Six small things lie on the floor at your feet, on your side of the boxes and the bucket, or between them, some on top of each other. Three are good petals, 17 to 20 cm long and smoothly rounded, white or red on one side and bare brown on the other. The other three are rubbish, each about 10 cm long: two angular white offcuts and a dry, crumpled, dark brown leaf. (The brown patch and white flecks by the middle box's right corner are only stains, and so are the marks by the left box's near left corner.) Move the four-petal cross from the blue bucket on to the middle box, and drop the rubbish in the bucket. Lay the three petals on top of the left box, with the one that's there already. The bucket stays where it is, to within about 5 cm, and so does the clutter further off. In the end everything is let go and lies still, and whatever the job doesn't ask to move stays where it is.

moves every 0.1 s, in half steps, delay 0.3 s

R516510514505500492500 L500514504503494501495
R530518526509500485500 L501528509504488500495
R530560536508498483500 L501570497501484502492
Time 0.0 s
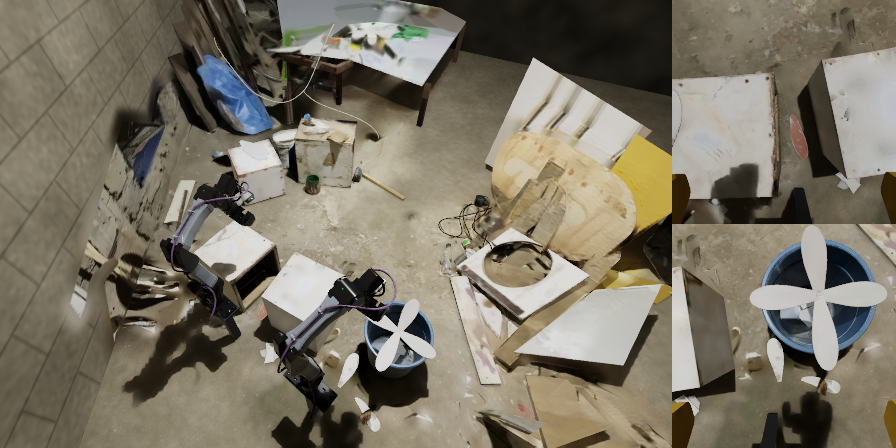C549 R525771395530588536578499438093 L399772498529589535577500436093

R525584539509496480500 L500592486501480502492
R510612539507492481500 L500616469499482503492
R510624539507494481500 L502628466499482503492
R508630540507494481500 L504636465498482501492
R510632541509494480500 L507640467498482501492
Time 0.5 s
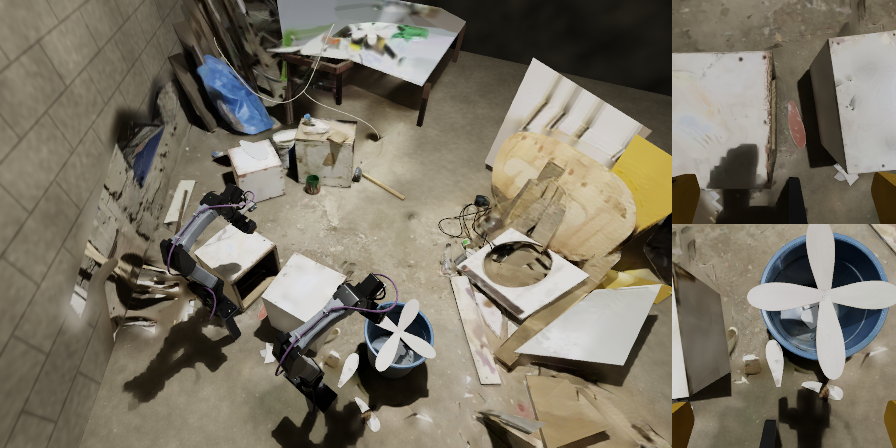C549 R526787399528589536580499440093 L398787495523592530581499441082

R513628544513494480500 L513640473502484499492
R515626547515496479500 L518640477504484495492
R515630550515496479500 L528640485506486491492
R512638549514494481500 L535638492510486486492
R506642543513494483500 L541644498510488486492
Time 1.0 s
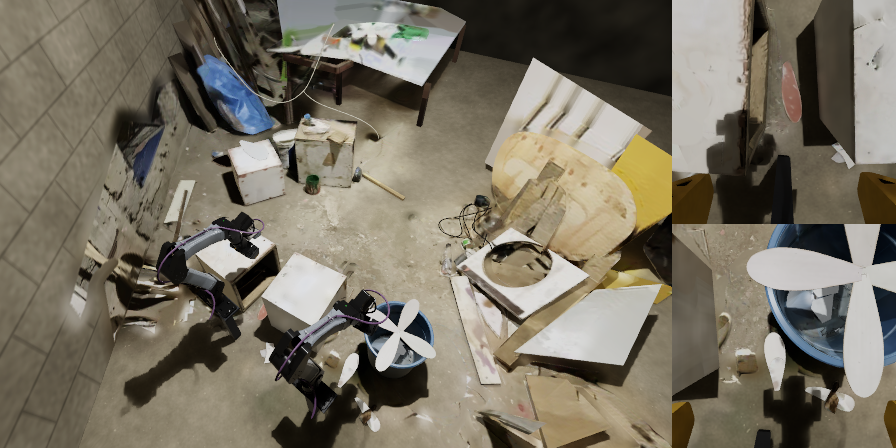C549 R521822402526590534584496446093 L397821482513597521584500446068

R504642540514494484500 L543652497509488487492
R503634538515494483500 L539650502508490490492
R505628537517494482500 L538644507508492490492
R510620539522496482500 L530628514507492493492
R514616541523496481500 L521618515507494496495
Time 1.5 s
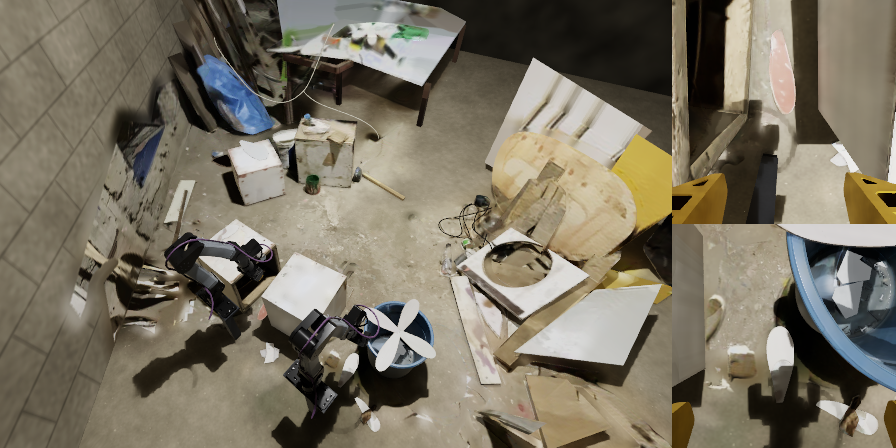C549 R516858403523592532588495452093 L398855472509598515586499450054

R519620533525498484500 L520608520505496497500
R518622529525500487500 L517606523502496499500
R524634520526504493500 L521606541502490496500
R526642512524508497500 L525608555502482492500
R523634495521514503500 L524616565500472488500
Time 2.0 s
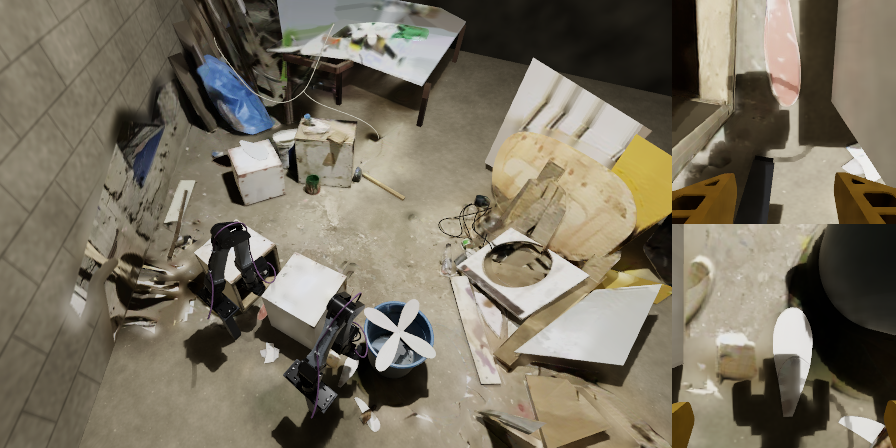C549 R510891399520593530590495456093 L396883468501600507587502452045

R514622484516514507500 L522622564498466489500
R508588486511512507500 L525612558497466488500
R501566487507508507500 L524598546497470488500
R498534494503504505500 L516570525496480490500
R496516498 L507552512495488496500
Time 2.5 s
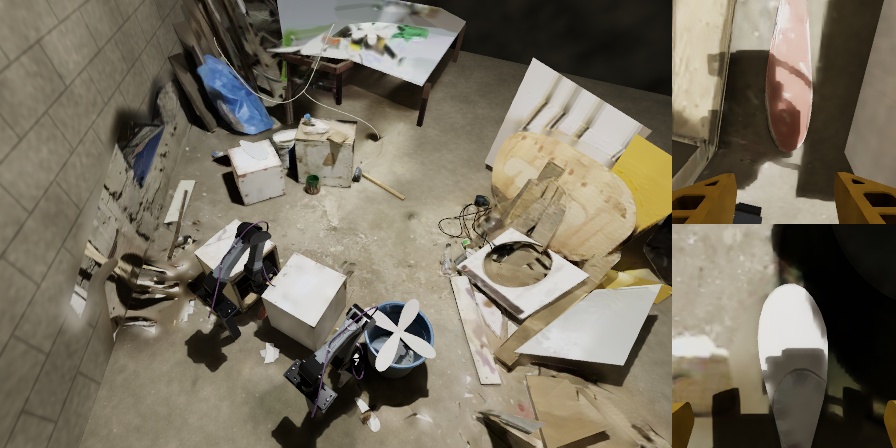C549 R511922394521592533585500448093 L398908478501600507594501465045

R493506500 L499528498494492499500
R493506500 L496516490493494500500
R492506498 L493510485493496500500
R492506498 L490510485493496500500
R493506500 L492510484491498501500
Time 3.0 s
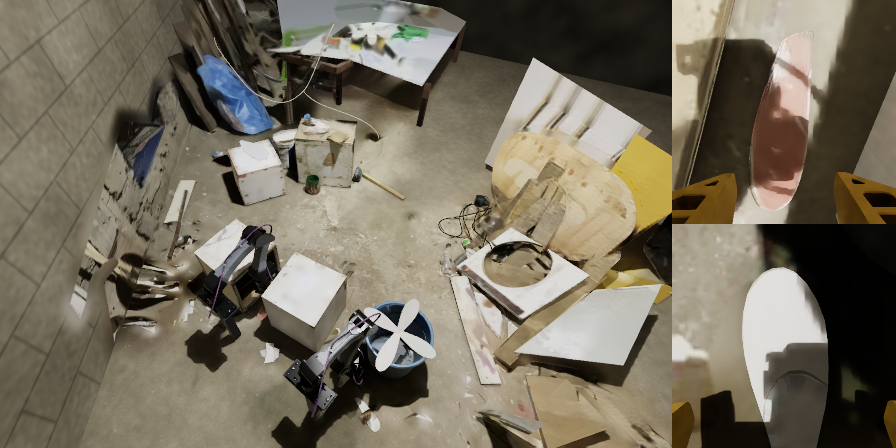C549 R512927393521592533584501445093 L402919486505600509596498474045

R494504502 L492508484493498500500
R497502502 L493508485493498500500
L495504489
L496502493
hold
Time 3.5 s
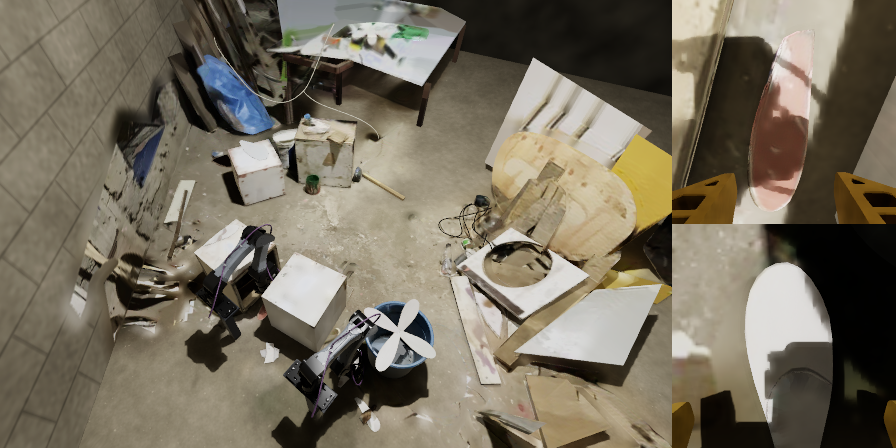C549 R511928393520592534584502445093 L402920485505600508597497475045

hold
hold
R507506507501498497500 L490506495504512507530
R512514516504496495500 L481512493509524514530
R522528527505496492500 L476534466504534514516
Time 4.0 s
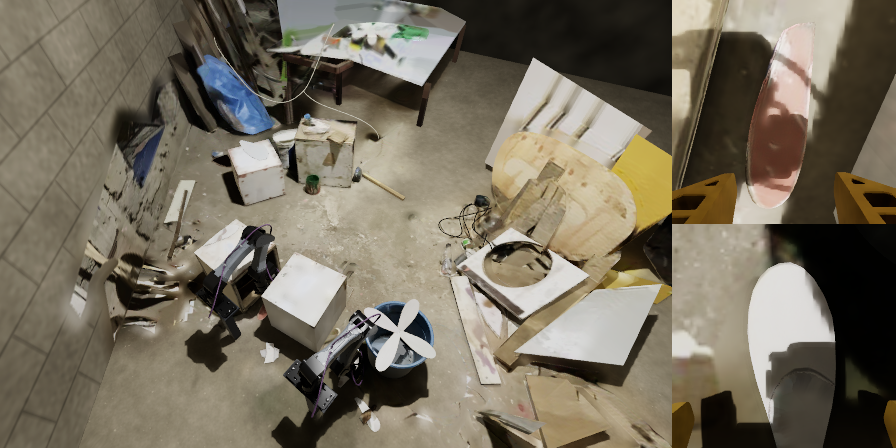C549 R511928393519592534584503446093 L402921484506600506597496475045

R523538533507494493500 L475552445499540510500
R517542523506496494500 L483564435494536506500
R506544510 L490566440491528501500
R494538499 L501562468496518498500
R494530499 L507558489501510497500
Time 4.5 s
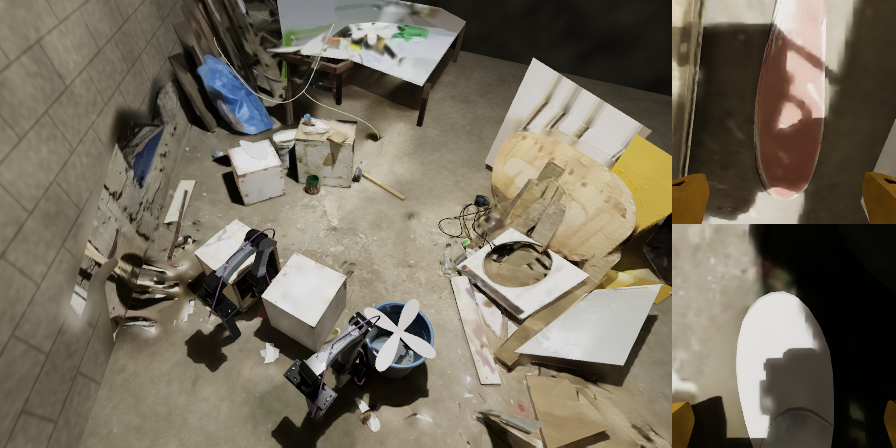C549 R516933397523589538584502446093 L397927476501600502594500465074

R496520500 L508542502503508498500
R496516500 L509530504503508498500
R493514497 L508518505503508498500
R490514495497496499500 L508514505503506498500
R490512495 L506512501503506498500
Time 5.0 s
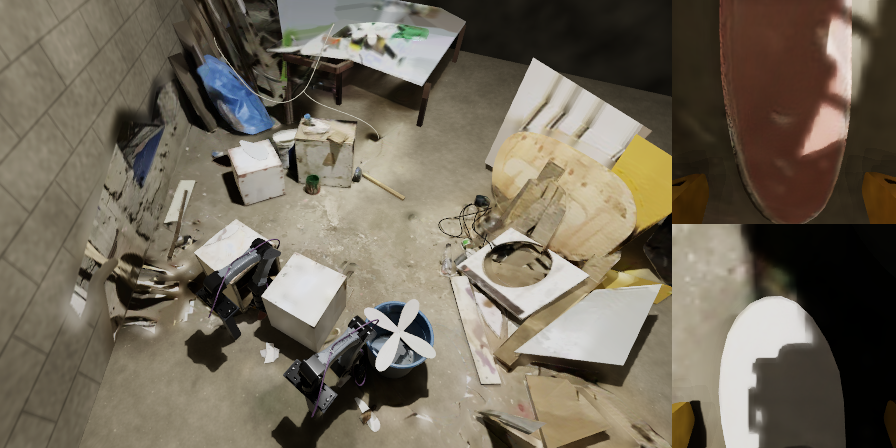C549 R517939399524588540584502446093 L395939470499600498591500459074

R493508497 L506512501503506498500
R492508495 L506508501503506498500
R491508494495498503500 L506506501503506498500
R491508494495498503500 L503506498503506501500
R491508494495498503500 L503506498503506501500
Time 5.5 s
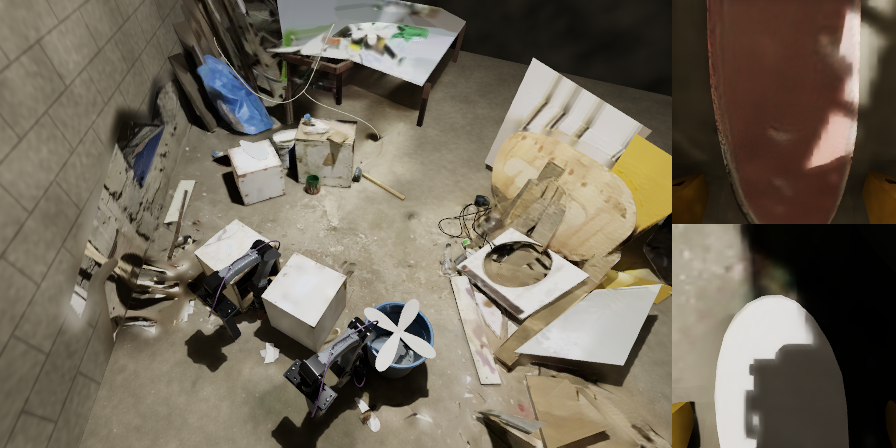C549 R517941398525588541584501446093 L395942470499600498591500459074

R490508492495498503500 L504506500502506499500
R492506491495498503500 L503506498502508499500
R493506493495498503500 L502506496503508501500
R493506493 L502506496503506501500
R494504494 L503506498503506501500
R495504496 L501506497503508501500
R495504496 L501506497503508501500
R495504496 L502506496503508501500
R495504496 L503506498503506501500
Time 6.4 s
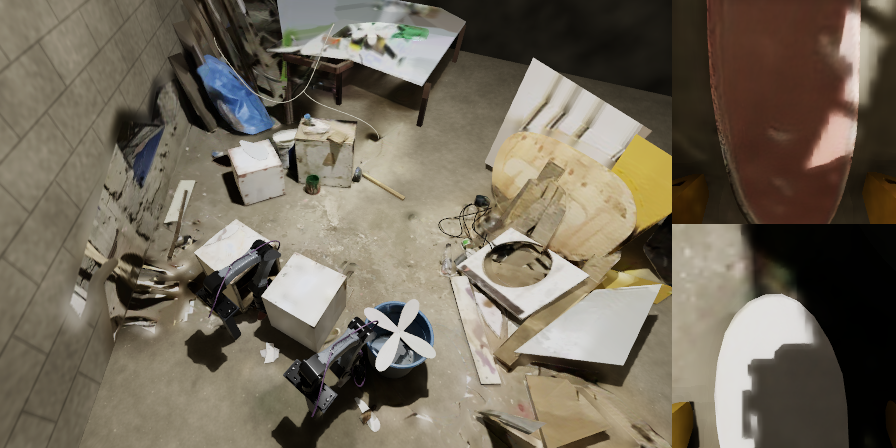C549 R516941398525588541585501447093 L395942470499600498591500459074

R495504496 L503506498502506499500
R495504496 L501506497503506501500
R495504496 L502506496503508501500
R495504496 L503506498503506501500
R495504496 L503506498503506501500
R495504496497500502495 L501504497503506501500
R495504496497500502495 L502502496503508501500
R494504494497500502492 L503502498503508501495
R494504494497500502492 L506502501502508499495
R494504494497500502492 L506502501504506500492
R493504493497500502492 L504504502504506500492
R493504493497500502492 L504504502504506500492
R493504493497500502492 L504502502503506501492
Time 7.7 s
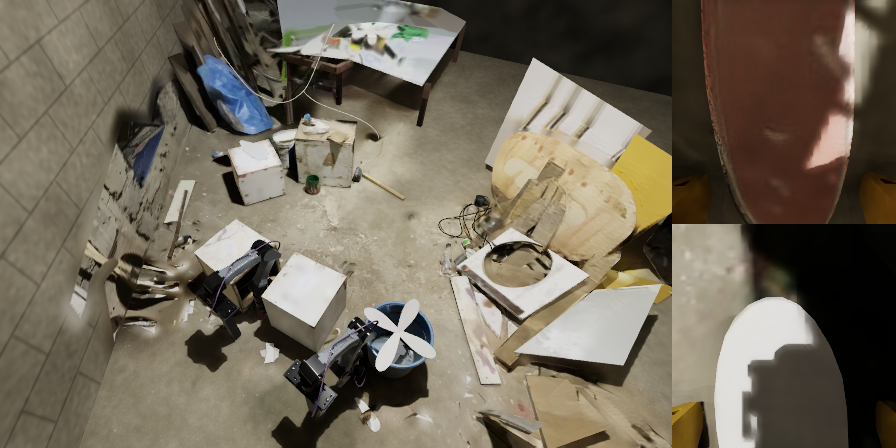C549 R517941399525588541585501447082 L395942470499600498591500458069

R493504493497500502492 L504502502503506501492
R493504493497500502492 L504504502503506501492
R493504493497500502492 L504502502503506501492
R493504493497500502492 L501502502503506501495
R493504493497500502492 L500502500503506501495
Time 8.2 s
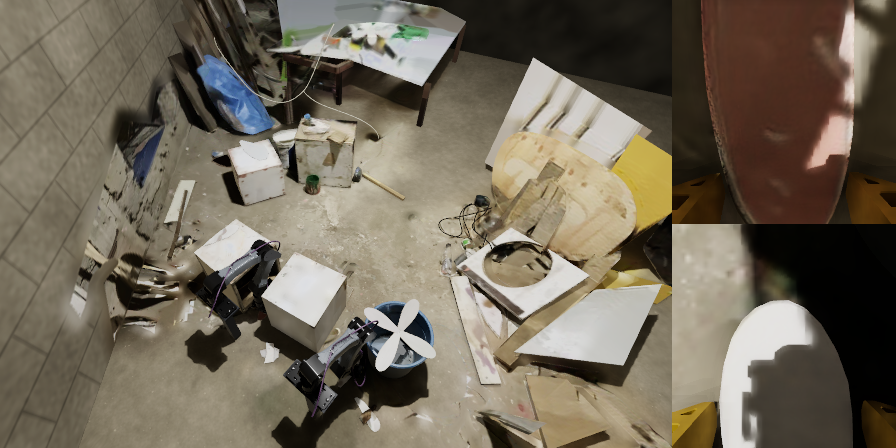C549 R517941399525588541585501447068 L395942470499600498591500458057

R493504493497500502495 L501502502503506501506
R493504493497500502506
R494504494
R493504493
R499496498500500500500 L498496497500502500500
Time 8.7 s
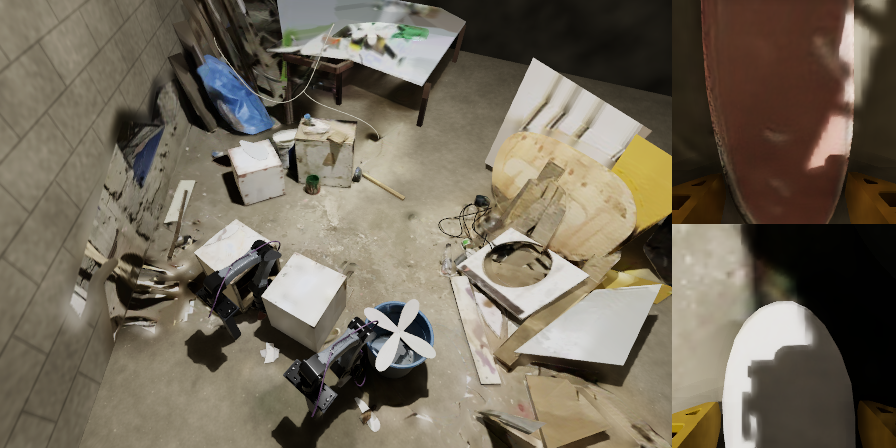C549 R517941399525588541585501447065 L395942470499600498591500458056

R505488504502500499500 L496488493497498502500
R507468500501504497500 L491468489496502505500
R508452497499506498500 L483448485494506509500
R490418499493504500500 L473406479486512516500
R485390514492502498500 L474374488483516518500
R483356537492496498500 L479348492482516516500
R480342543492496503500 L476338484481514515500
R475332539491498508500 L467340462481510515500
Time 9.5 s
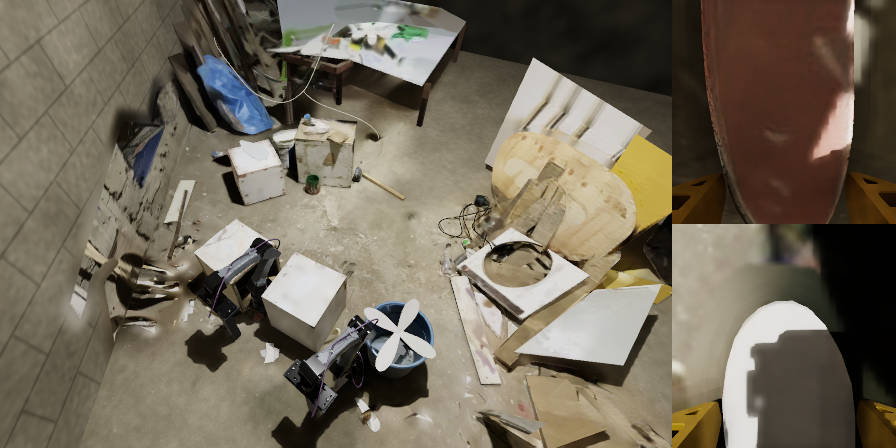C549 R510937393518592534585503448065 L392935466495600493590502456056

R469334529490502514500 L459348443481506515500
R469336522491504515500 L453358426484506515500
R466338514492506517500 L449364416484506515500
R468340518495508515500 L449372419484506515500
R469342522498508515500 L448380424484502515500
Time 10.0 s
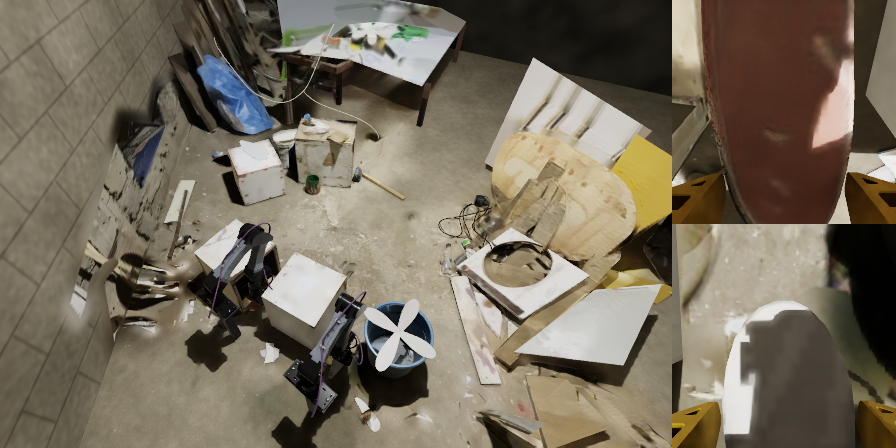C549 R502907400508596527589505455065 L391906465491599489587502450056

R471344540504508510500 L448390433484502515500
R475344551507508507500 L444394434484504515500
R471352585513502499500 L456400450488508510500
R468358615518496491500 L466404465493512504500
R445382634519488485500 L468394480493524500500
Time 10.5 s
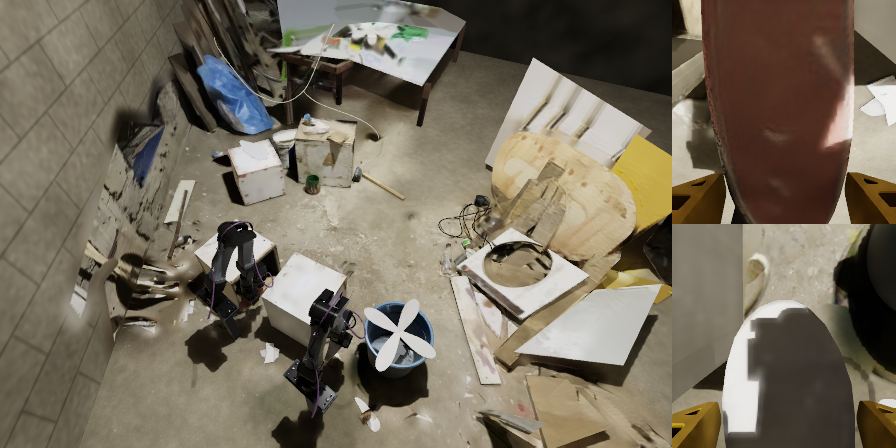C549 R498875408505596528589509455065 L386883456488598487584503445056

R433400641518486484500 L466384491493534497500
R419424641515484483500 L449382520493550500500
R412442641514484481500 L442386551493562500500
R402466633511484484500 L432410602498550501500
R396476627509482485500 L427430636506536501500
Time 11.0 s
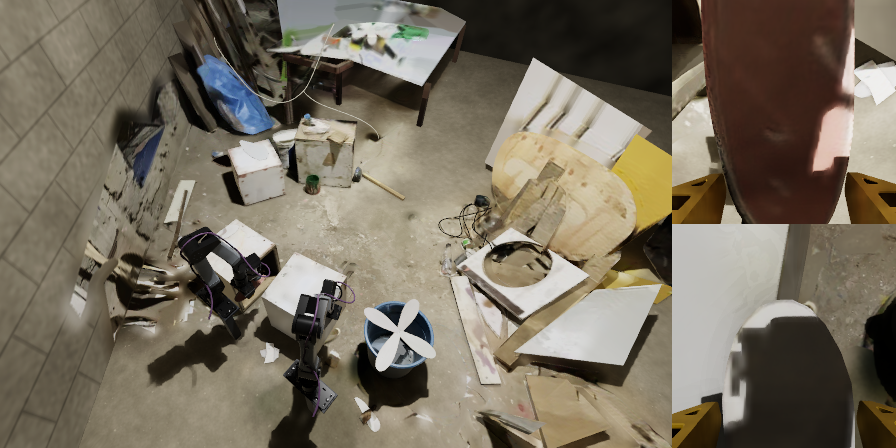C549 R485852432503593536595509470065 L386863457495600493577500437056

R400480627516484488500 L415456646506520501500
R403482627520486490500 L409472645502512503500
R417488619525492494500 L401486636499508503500
R427492612528494496500 L400494634498506501500
R457506586528500499500 L404502625498506501500
